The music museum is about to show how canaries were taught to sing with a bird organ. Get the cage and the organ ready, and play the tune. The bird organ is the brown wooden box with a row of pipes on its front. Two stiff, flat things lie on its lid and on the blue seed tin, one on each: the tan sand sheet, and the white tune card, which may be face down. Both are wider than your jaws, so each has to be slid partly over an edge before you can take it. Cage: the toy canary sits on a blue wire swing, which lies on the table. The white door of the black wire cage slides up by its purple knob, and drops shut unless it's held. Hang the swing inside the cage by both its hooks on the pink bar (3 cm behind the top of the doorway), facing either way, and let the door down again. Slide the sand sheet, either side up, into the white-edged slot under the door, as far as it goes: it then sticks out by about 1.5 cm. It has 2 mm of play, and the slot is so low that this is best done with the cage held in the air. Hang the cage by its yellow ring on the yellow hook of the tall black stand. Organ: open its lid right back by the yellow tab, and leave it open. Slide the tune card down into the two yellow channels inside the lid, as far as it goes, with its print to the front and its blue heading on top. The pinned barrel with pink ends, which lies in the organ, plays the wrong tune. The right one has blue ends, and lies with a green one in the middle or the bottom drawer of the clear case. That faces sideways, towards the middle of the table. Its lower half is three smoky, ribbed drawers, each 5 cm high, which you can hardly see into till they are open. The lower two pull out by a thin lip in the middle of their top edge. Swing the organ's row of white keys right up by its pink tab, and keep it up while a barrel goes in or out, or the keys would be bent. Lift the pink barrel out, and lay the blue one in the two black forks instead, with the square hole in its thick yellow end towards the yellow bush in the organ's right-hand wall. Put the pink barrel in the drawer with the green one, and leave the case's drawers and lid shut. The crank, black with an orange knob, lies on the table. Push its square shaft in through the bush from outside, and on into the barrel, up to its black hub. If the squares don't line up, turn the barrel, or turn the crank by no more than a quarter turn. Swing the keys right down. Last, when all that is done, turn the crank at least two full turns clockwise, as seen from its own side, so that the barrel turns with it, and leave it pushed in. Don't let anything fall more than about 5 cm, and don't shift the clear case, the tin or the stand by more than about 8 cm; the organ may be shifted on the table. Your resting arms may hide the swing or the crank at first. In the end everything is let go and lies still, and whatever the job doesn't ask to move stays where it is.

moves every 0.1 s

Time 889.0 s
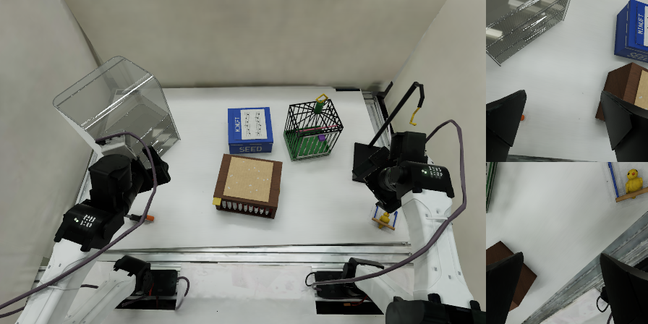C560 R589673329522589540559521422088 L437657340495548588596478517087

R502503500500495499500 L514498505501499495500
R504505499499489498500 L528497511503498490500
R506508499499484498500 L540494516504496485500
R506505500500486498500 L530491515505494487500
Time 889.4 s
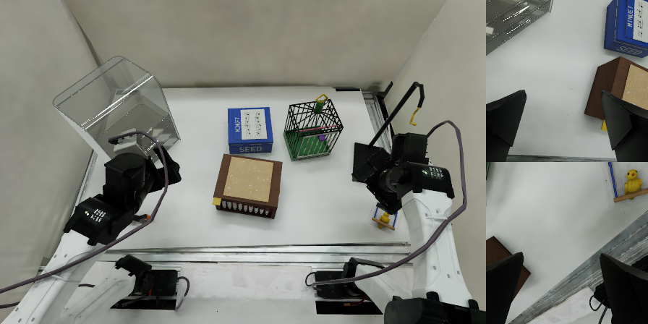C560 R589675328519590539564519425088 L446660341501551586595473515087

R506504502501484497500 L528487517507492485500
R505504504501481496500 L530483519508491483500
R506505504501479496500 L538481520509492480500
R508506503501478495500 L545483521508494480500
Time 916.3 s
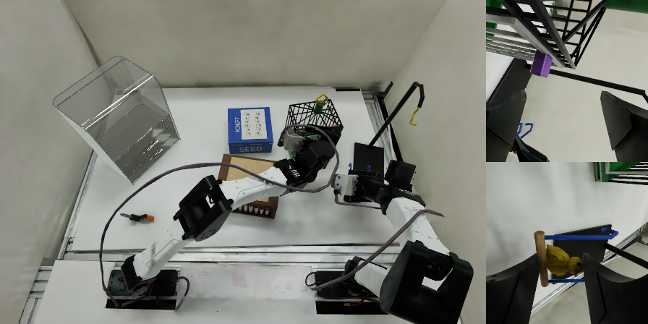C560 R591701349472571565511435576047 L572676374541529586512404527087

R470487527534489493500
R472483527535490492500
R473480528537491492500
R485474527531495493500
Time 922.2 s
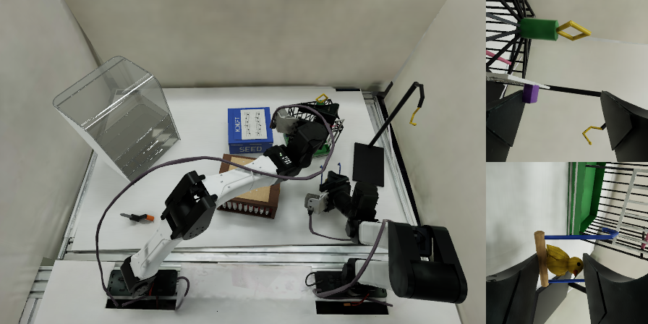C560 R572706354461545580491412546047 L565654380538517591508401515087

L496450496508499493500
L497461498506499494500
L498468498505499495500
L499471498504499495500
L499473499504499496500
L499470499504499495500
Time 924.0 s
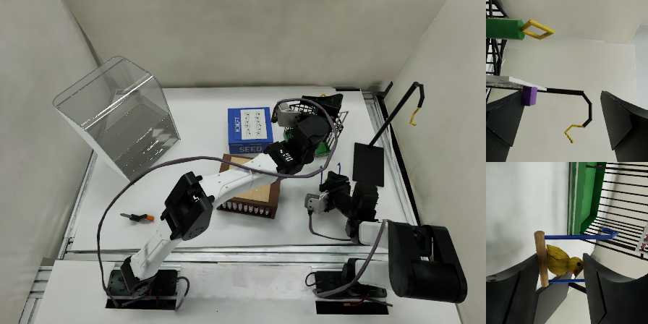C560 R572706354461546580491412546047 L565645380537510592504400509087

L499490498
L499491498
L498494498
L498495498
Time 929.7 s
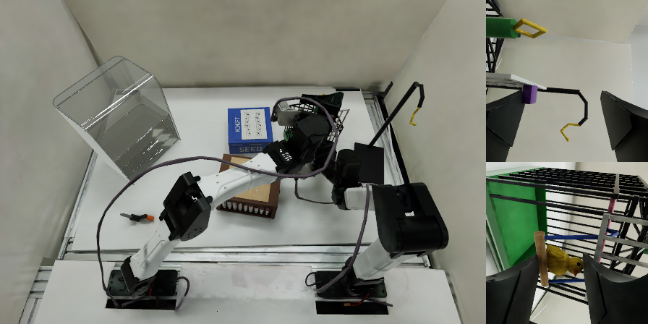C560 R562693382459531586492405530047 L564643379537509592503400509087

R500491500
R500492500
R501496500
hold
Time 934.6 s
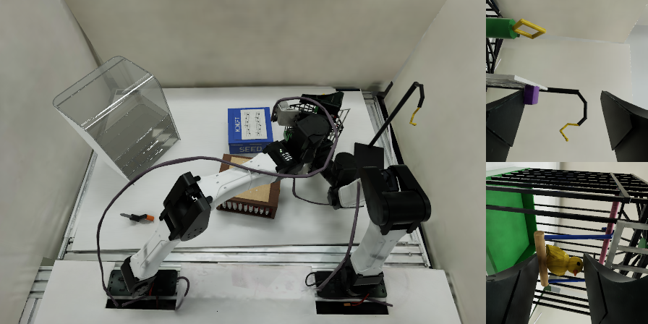C560 R562695386458519589495402519054 L564643379537509592502400509087

R500502499500499500512
R498497501
R499488495504498500500
R502482488505497499500
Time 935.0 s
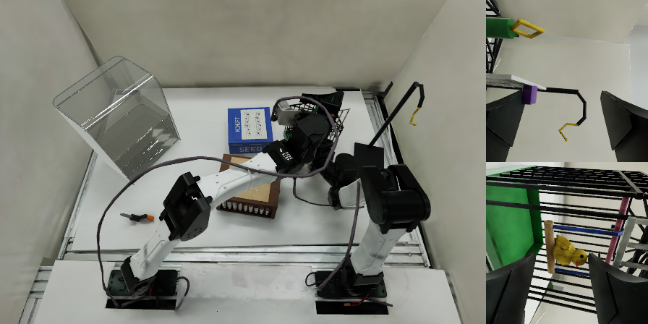C560 R563696386458520589495402520060 L564642379537509592502400509087

R505481480505497499500
R508482474504497499500
R509488468501497499500
R510494463498496499500
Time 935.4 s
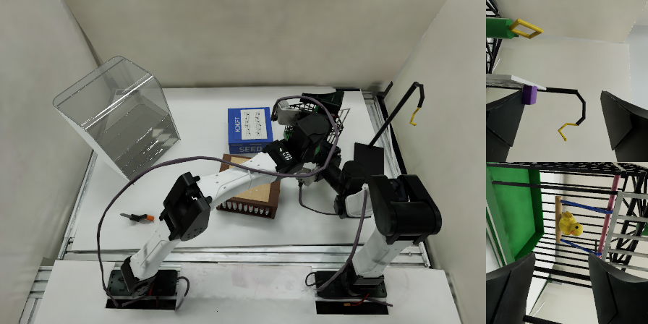C560 R567694377458520589495402520060 L564642379537509592502400509087

R508497467497496499500 L501502500
R506504467494496499500 L501503500
R504513466491495499500 L501503500
R505521461488495499500 L501503500
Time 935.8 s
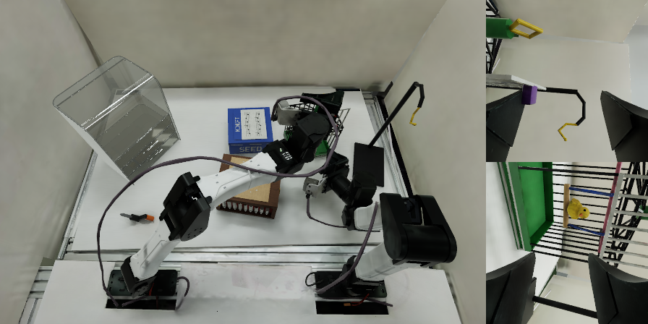C560 R571695367458525587494403525060 L564642379537509592502400509087

R505524460487495499500 L501519502497500502500
R503524460487495499500 L502533504495501503500
R501526460486495500500 L502548506492501505500
R498523467488495500500 L502552506492500506500
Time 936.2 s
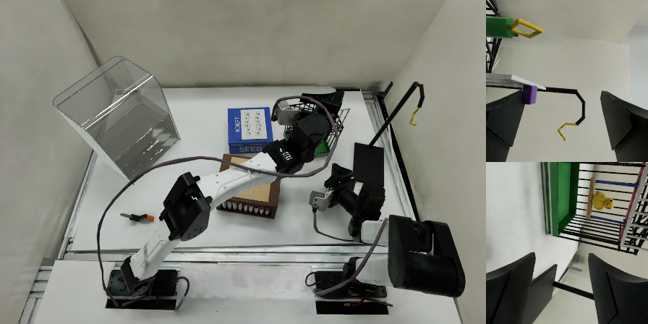C560 R574701356458535584493407535060 L564642379537509592502400509087

R500520469489495500500 L502566507489500508500
R502517470490496500500 L502577507487500509500
R505516467490497500500 L501585508485501510500
R500512474492496501500 L500573506488501509500
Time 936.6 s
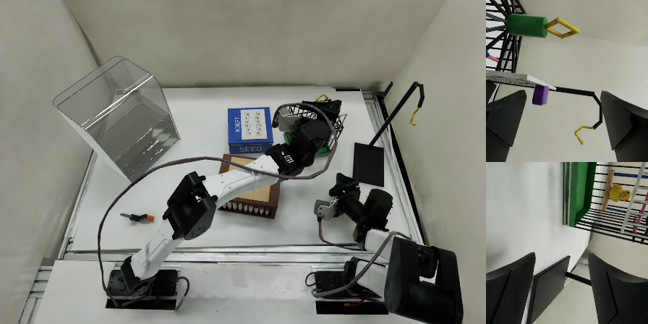C560 R578703349459541582492409541060 L566654380538517591506401516087

R495513479493495502500 L498561506490500508500
R493510488495496502500 L495561507489499508500
R495504494498498502500 L494565508488499507500
R497497499501499501500 L494574509487499508500
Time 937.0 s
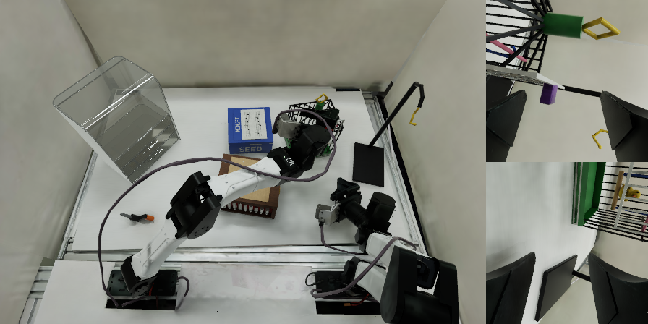C560 R578705346458544580491411544060 L567663379538524589509403522087

R500499500499501502500 L494572510488499507500
R503502499497504503500 L493566510491498505500
R499498500494510507495 L491559509493498504500
R494494503491517511495 L490555508494498504500
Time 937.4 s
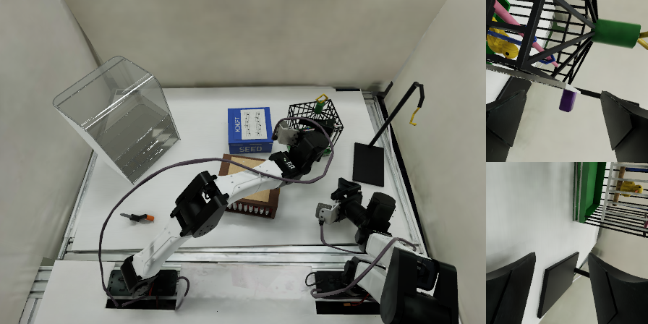C560 R579705346461544581495411546058 L567675380537531587513405528087

R485488502489521515492 L491545507495498503500
R479486502487524518495 L491537508496498503500
R481487501486526519492 L500528496496500503500
R493490502489522515494 L500525496497500503500
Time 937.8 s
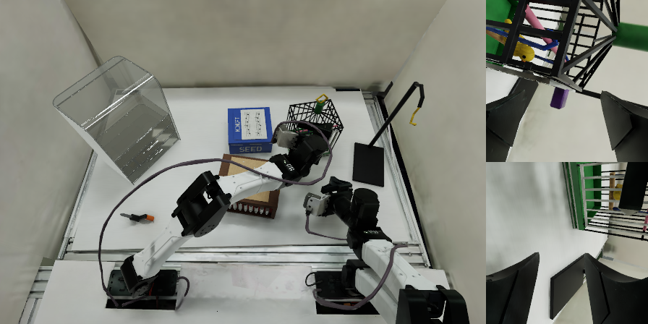C560 R569701346466546582512416552049 L567679380537533587514405530087

R503496501492517510500 L500525496497500503500
R509500500494512506500 L497525500497500503500
R506497502497508504500 L497525500497500503500
R502493504500505503500 L497525500497499503500
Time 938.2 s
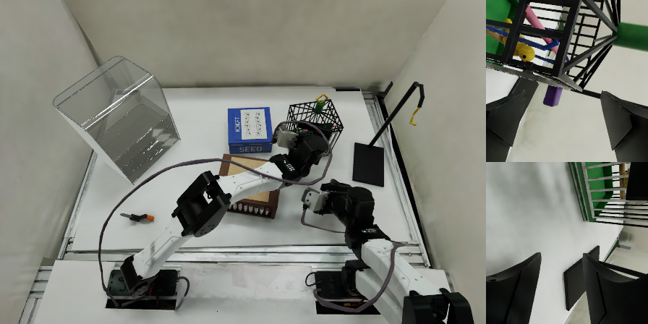C560 R571702345472550582523421556047 L567679380537533587514406530087

R501490505501503502500 L497524500497499503500
R499490505 L497521500497499502500
R499491504 L498513500
R499495502 L499502500
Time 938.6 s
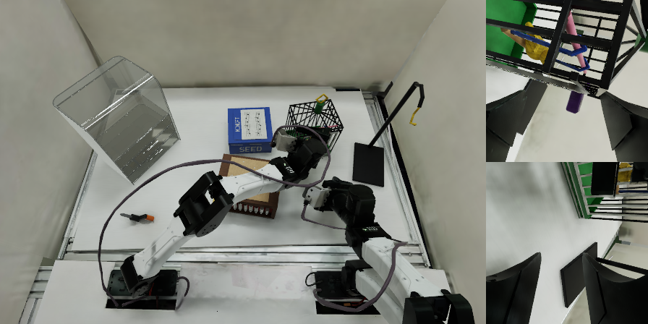C560 R571700346474549583526420555047 L567685380536536586515407532087

R498499500
hold
hold
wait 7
R513497497501497500500 L498512501498500502500
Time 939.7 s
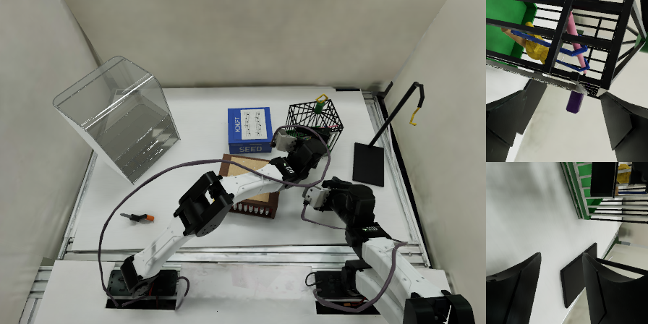C560 R571700346474549583525420555047 L567685380536536586515407532087

R527494494501495499500 L497525501497500504500
R534493493501495499494 L500511495497501503500
R530494492500494499494 L505496488498503502500
R519498491499491500490 L508483483498504502500
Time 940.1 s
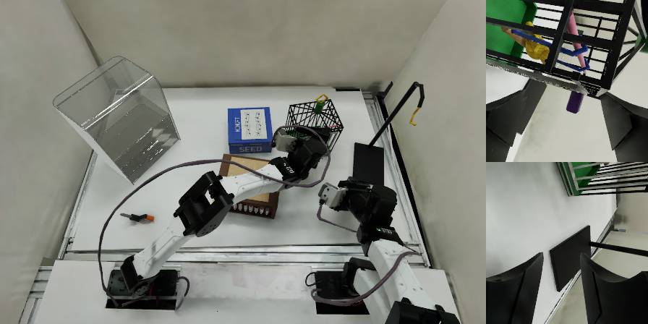C560 R584697345477547585527419552041 L567685380536536586515407533087

R511502492498491501494 L507480484499504502500
R505503494498494501500 L508466481499504502500
R499503497498495501500 L510452479500505501500
R499503498499498501500 L511438478500505500500
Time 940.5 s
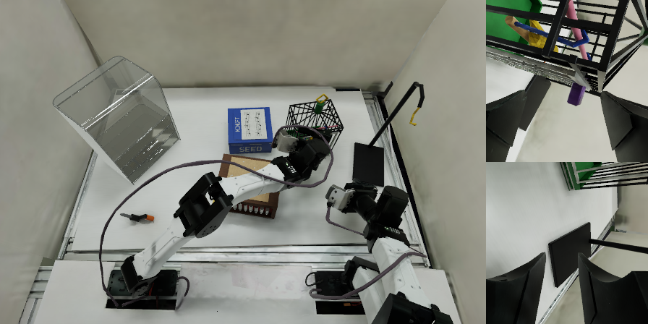C560 R587697344474548584525419554036 L568685377535540585519409535087

R501501499 L510435481502505498500
L503425480503504496500
L496423477503503495500
L496432481503503495500
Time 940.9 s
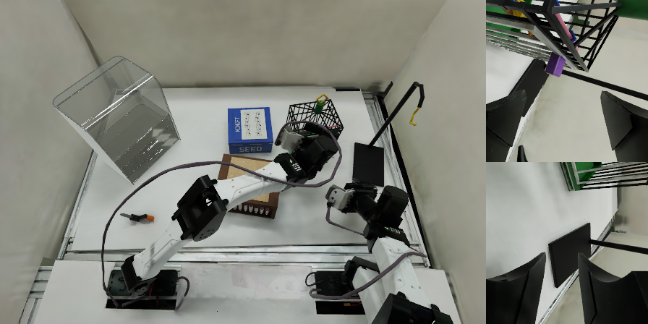C560 R587697344474548584525419554036 L568675372536543583523410536087

L497432480504503494500
R503503498498502501500 L489437493502507494483
R505505497497504502500 L480439504501510495483
R505506497496506502500 L478441510500512495487
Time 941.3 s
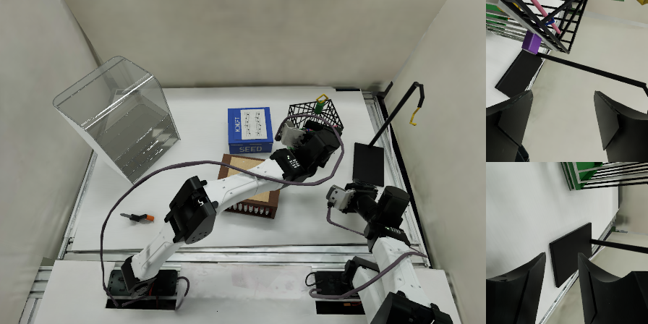C560 R587697344474548584526420554036 L567665368542543580523410536071

R500504497495509505500 L472440519502512494482
R495502497493513507500 L471444523502512493482
R490500497492516509500 L473446522503513493487
R492498498494515508500 L481454512503512494500
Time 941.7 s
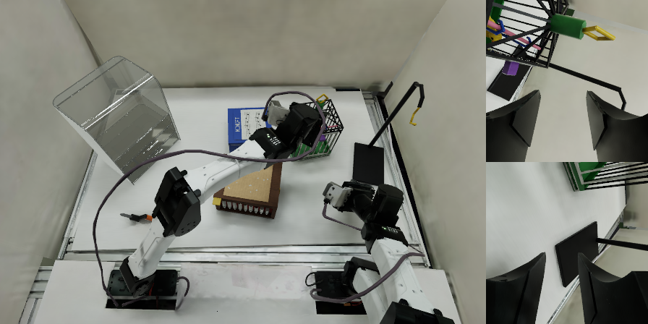C560 R584697344477551583533424556036 L558657378548543576522410537054

R490497497493518510494 L478458509504513494492
R486497497492520512494 L473459508505514493492
R481495498492519513494 L469459508505515493494
R480493498492521513494 L461455513507514491500
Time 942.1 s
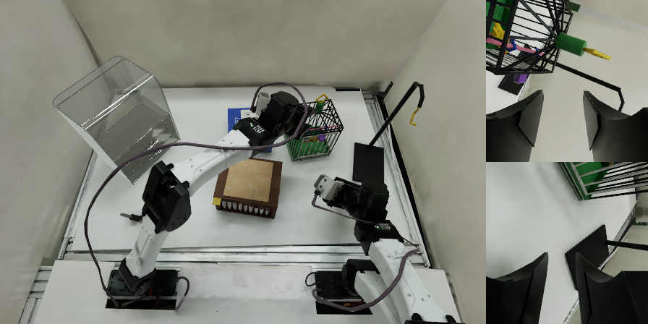C560 R576695344479553582545431557030 L549657383555547570525412540046

R482494498491522513495 L460453514509514490500
R482495498491522513500 L463454509510515490500
R483496498491522513500 L464456502511516490500
R484496497492522512500 L463459498512517490500
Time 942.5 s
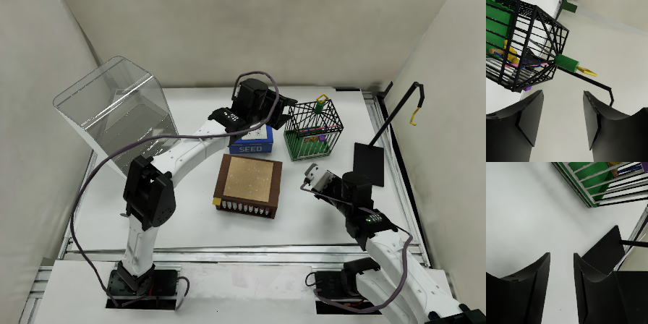C560 R567692344482558580559441556026 L536655389561545565524411539046

R484496497493520512500 L463462494512516490500
R482494498493520512494 L462463493513516490500
R482494499493520512494 L461464492515515490500
R481494499493519511494 L462466490515515490500
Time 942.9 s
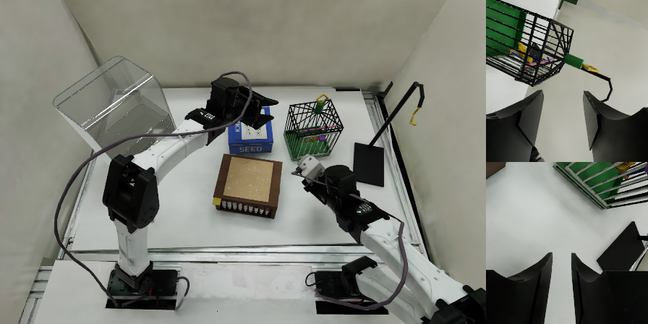C560 R559690344485562577571453552021 L522657389569543559523410538046

R480494498493518511494 L463469486516515491500
R481495497493518511494 L463471484517515491500
R481495497493518510500 L465474481517515491500
R480495498493518510500 L465477479517515491500
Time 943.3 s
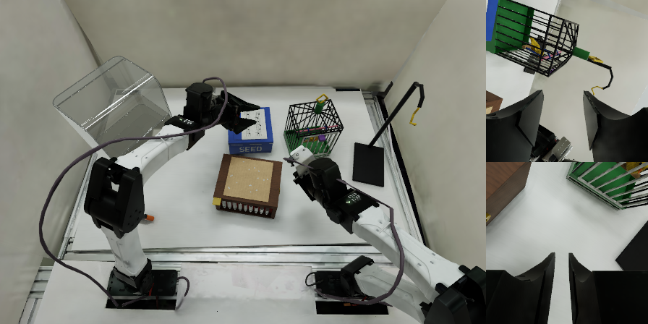C560 R550688344486566573581464547015 L508660387575538554522409534046

R480494498493518510500 L465478479518515492500
R480494498493518510500 L465480478518514492500
R480494497493518510495 L467482475519514493500
R480495497493518509495 L468485472519514493500
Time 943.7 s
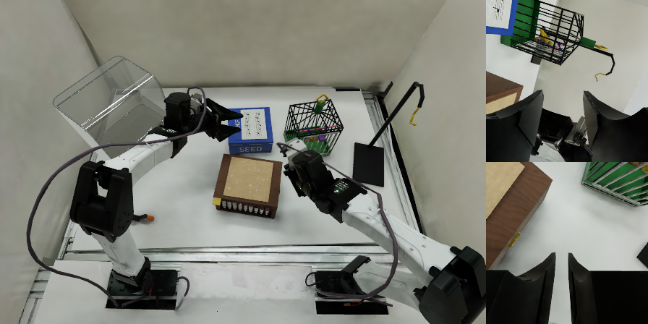C560 R542686345487570570589477540012 L496664382581533549519407530046

R480495497493518509500 L471487470520514494500
R480495497493518509500 L471489470520513494500
R481495497493518509500 L471491470520513494500
R481495498494517508500 L471492470520513494500
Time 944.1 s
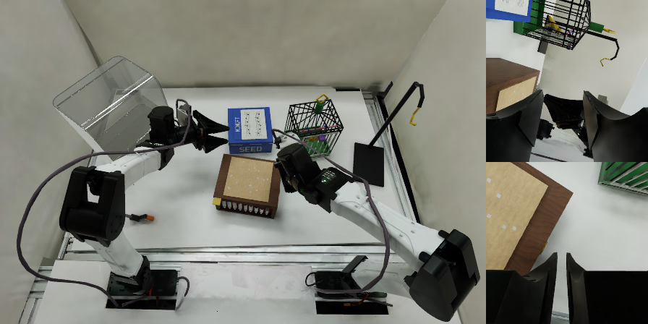C560 R533683345487575565595490531010 L486670375585527545517405525046

R481494499495515507495 L473496470519513495500
R481494500496513506495 L476501470519512495500
R481493502497511506495 L478505469518512496500
R486494502498509504500 L484500475517511496500
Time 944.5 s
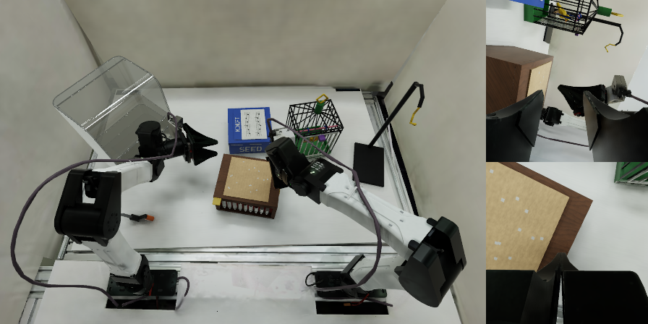C560 R526681346486577563597499523000 L478677368588522542514403521046

R494497500499507502500 L484500474517511497500
R499500498500505500500 L483503472518511497500
R502501497500504498500 L482510469516511497500
R502501498501503498500 L485508474515509498500
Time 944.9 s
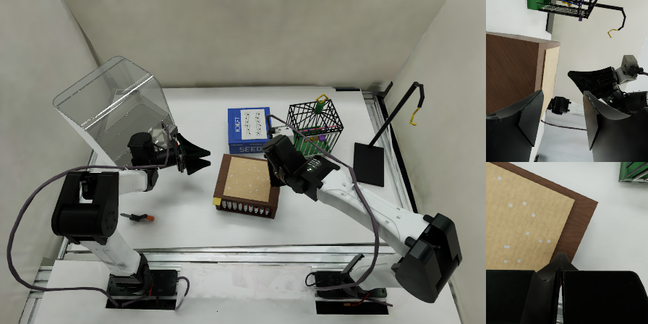C560 R525681346486577562598501520000 L472681361591516538512402514046

R502501499501503498500 L487506480513508498500
R502500500501503498500 L489504483511507498500
R503500500501503498500 L489505485509506499500
R503500501501503498500 L490506486507505499500
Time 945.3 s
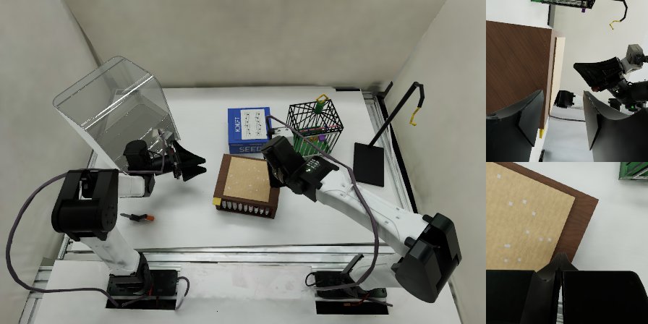C560 R524681345488577562598501519000 L469684357592514537510401511046

R503500501 L492504488507504499500
R502499501 L493503489507504499500
L493503490506504499500
L493502491506504499500
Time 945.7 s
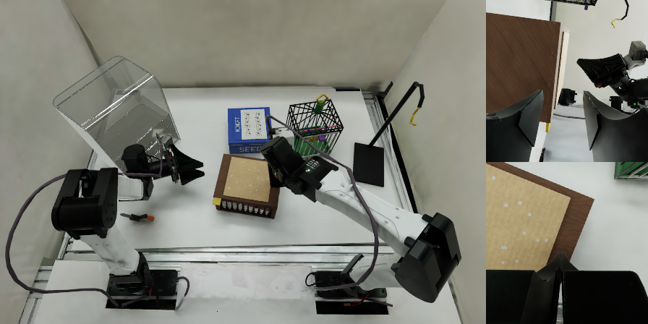C560 R525681346490577563599499517000 L467687355592513537510401511046

L493502491506504499500
L494502491506504500500
L496500492506504500500
L497498493507504500500
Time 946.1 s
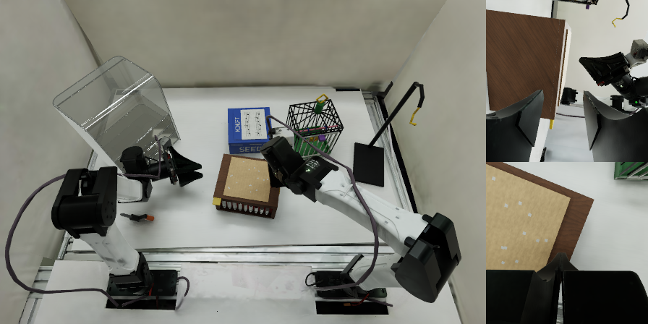C560 R525681346490577563599499517000 L466688354592513537509401511046

L498498494506504500500
L498497494506504500500
L498497495506504500500
L498497495505504499500
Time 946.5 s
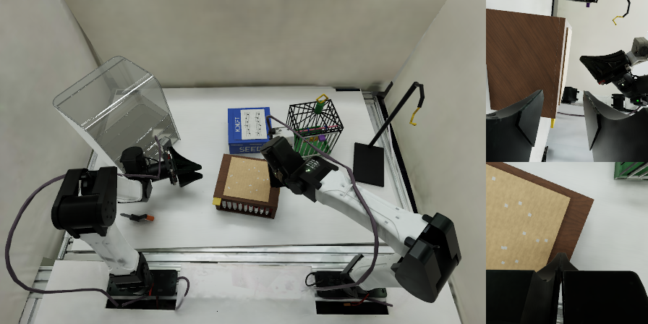C560 R525681346490577563599499517000 L466688354593512536510401510046

L498497495505503499500
L499498497504502500500
L500499498
hold
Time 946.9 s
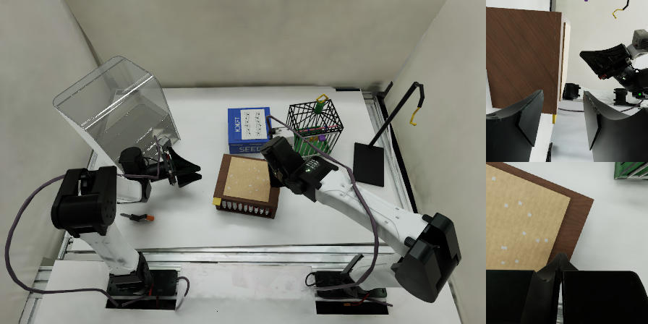C560 R525681346490577563599499517000 L465688353593511534509401506046

hold
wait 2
R498512499500499501500
R497523498
R496526498
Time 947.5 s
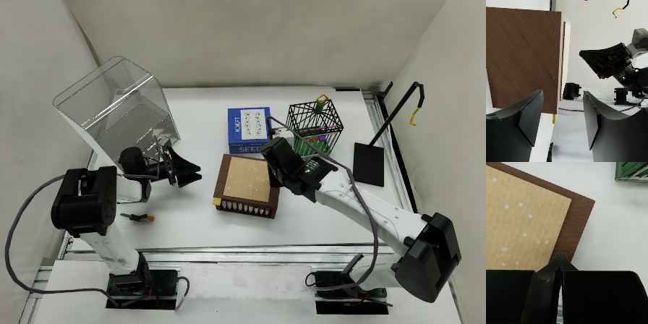C560 R525682346489577563599500517000 L465688353593511534509401505046

R497527498499498501500
R497521500
R497519501
R500522499
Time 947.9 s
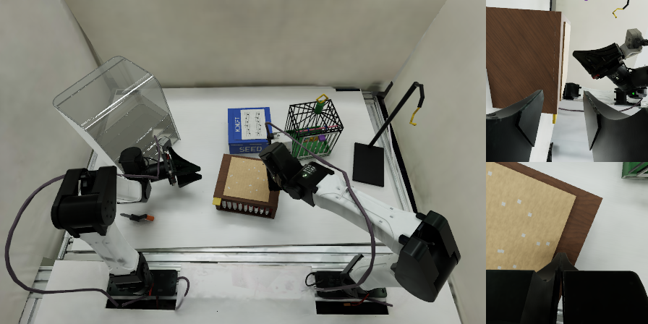C560 R524686346488576564598501518000 L465688353593511534509401505046

R501524498
R503521498
R503516498499500499500
R496509501499501499500
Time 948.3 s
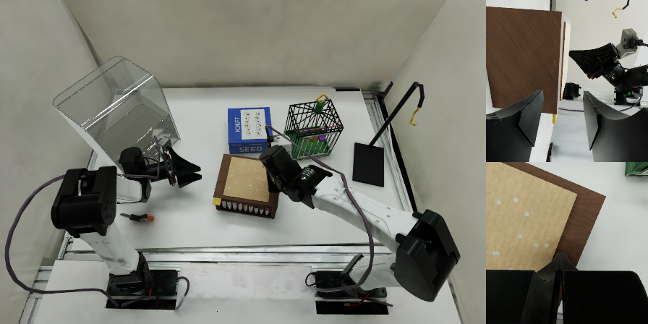C560 R524689345488576564598501518000 L465688353593511534509401506046

R491505503500502498500
R484505504
R480505504
R481505503499502498500
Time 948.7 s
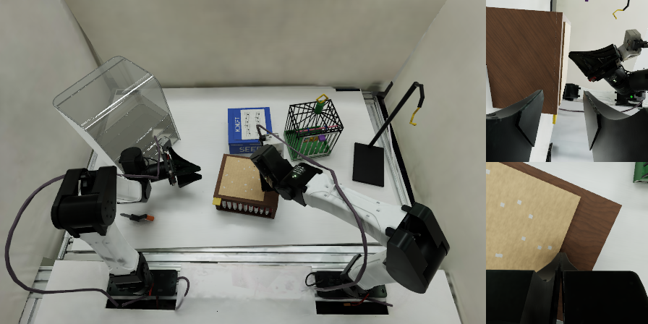C560 R518689347488576564598500519000 L465688353593511534509401506046

R482505503499503498500
R483505503499503499500
R483506503499503499500
R483506502499503499500
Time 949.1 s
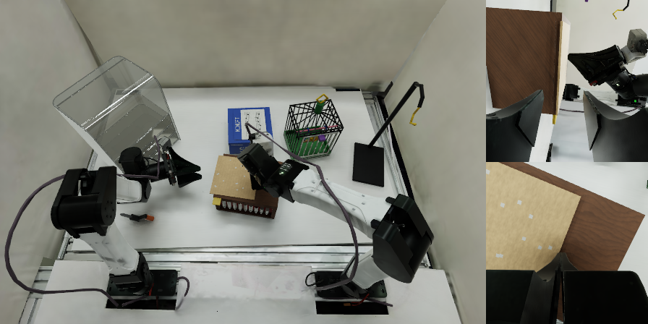C560 R511689348488576564598500519000 L465688353593511534510401506046

R482505503
R489506500499502498500
R498507498498501497500
R511492497498501497500
